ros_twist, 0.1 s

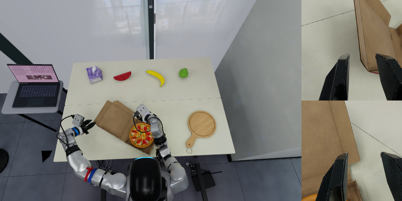R 404 43 135, 65 59 -48, 67 -74 0, 36. L 348 313 157, 61 -55 -57, -53 -82 22, 30. Camera 27 -24 1062, 43 -2 -90, -8 -100 -2

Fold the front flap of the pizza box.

right_twist: {linear: {x: 0.000, y: 0.000, z: 0.000}, angular: {x: 0.00, y: 0.00, z: 0.00}}
right_gripper: {position: 0.036}
left_twist: {linear: {x: 0.002, y: 0.000, z: -0.008}, angular: {x: -0.10, y: 0.00, z: 0.04}}
left_gripper: {position: 0.030}
